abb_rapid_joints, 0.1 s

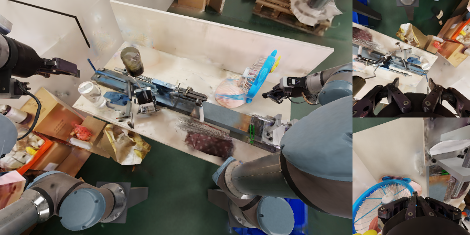R joints 44 -88 118 -110 -60 -107, 481 -416 153, 27 45 -85, -86 52 0, 1. L joints 71 -125 112 -103 -82 -16, 379 358 405, 46 0 -89, 0 100 0, 88. Camera 80 0 752, 42 2 -91, 3 -100 -1
T_ROB_R: MoveAbsJ [44.0,-88.5,118.1,-110.4,-59.9,-106.7], vmax, fine, tool0;
T_ROB_R: g_MoveTo 0.6;
T_ROB_L: MoveAbsJ [71.1,-125.2,112.4,-102.8,-81.6,-16.5], vmax, fine, tool0;
T_ROB_L: g_MoveTo 87.5;

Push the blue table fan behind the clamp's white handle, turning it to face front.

T_ROB_R: MoveAbsJ [44.6,-88.1,118.4,-111.3,-59.7,-106.0], vmax, fine, tool0;
T_ROB_R: g_MoveTo 0.9;
